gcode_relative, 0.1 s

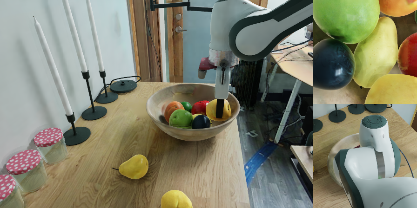R 430 -223 108, 0 0 -100, -12 -99 0, 79. Camera 526 432 510, 15 -85 -51, -99 -14 -7

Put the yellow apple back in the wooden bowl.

G91 G1 X2.3 Y2.5 Z13.6 A0.0 B0.0 C0.0 S79.8
